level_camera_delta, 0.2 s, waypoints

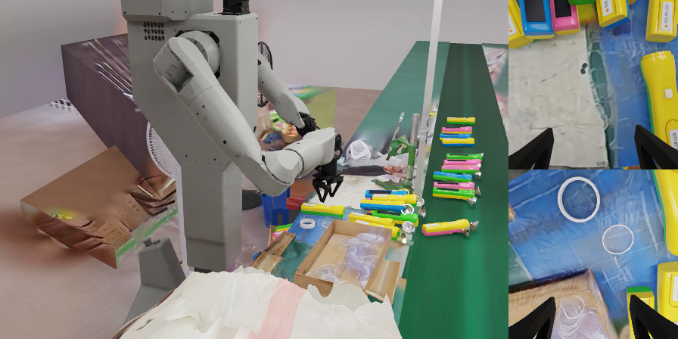R 263 758 1793, -1 100 0, 67 1 74, 60. L 303 755 2030, 46 86 -24, -48 1 -88, 65. Base. Head 0 60. Camera 892, 0 34 94, 100 0 0

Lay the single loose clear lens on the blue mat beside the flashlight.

done
